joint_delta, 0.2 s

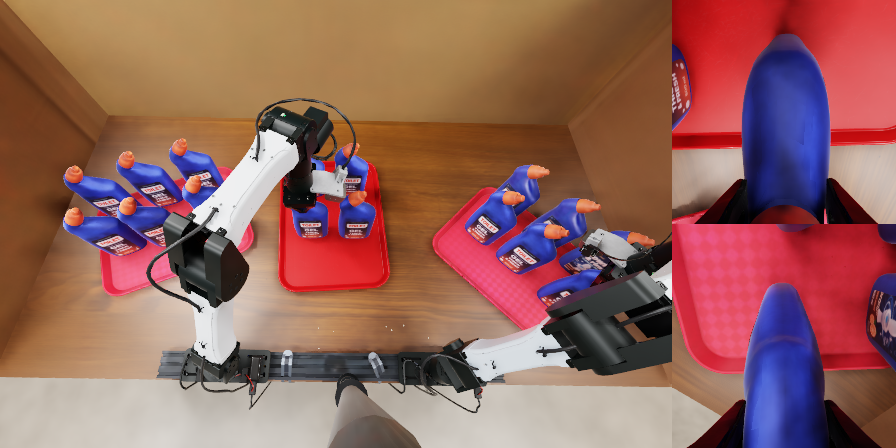R joints -61 108 104 -84 1 -103, 171 -563 185, 0 -1 -100, 66 -75 1, 36. L joints -25 118 116 -88 0 64, 353 81 181, 0 0 -100, -100 -5 0, 38. Camera 5 6 811, 42 -1 -91, 1 -100 1

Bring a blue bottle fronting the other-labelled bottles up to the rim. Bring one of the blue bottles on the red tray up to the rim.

R496478555436498493464 L489467547438499490462
